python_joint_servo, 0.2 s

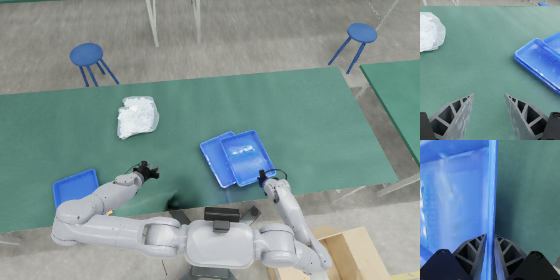R joints -101 -45 79 -114 131 -3 -59, 385 -233 102, 46 19 -87, -80 -32 -50, 7. L joints 94 21 -47 -117 -101 -10 -5, 379 341 215, 70 -29 -65, -24 -95 17, 39. Camera -87 45 1406, 48 1 -88, 6 -100 2
right.servo_j([-1.764, -0.778, 1.382, -1.994, 2.282, -0.047, -1.035])
right.gripper.move(0.007)
left.servo_j([1.643, 0.371, -0.812, -2.044, -1.763, -0.168, -0.088])
left.gripper.move(0.039)

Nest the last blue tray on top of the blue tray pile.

right.servo_j([-1.687, -0.822, 1.301, -2.000, 2.239, -0.059, -1.073])
right.gripper.move(0.000)
